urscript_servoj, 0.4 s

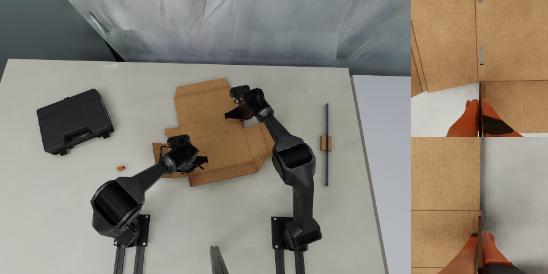R joints 20 133 -104 -1 60 8, 452 -127 34, 9 2 -100, 23 -97 0, 2. L joints -39 103 -60 -4 58 -51, 214 94 76, -14 -3 -99, 23 -97 0, 2. Camera 60 22 971, 31 0 -95, 2 -100 0
servoj([0.3445, 2.3247, -1.8136, -0.0219, 1.0457, 0.1446]) # right
rq_move(249) # right
servoj([-0.6761, 1.7964, -1.0496, -0.0780, 1.0108, -0.8925]) # left
rq_move(249) # left

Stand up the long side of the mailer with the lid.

servoj([0.3382, 2.2173, -1.6114, -0.0082, 0.8359, 0.1334]) # right
rq_move(255) # right
servoj([-0.6814, 1.8065, -1.0431, -0.0783, 1.0110, -0.8900]) # left
rq_move(177) # left
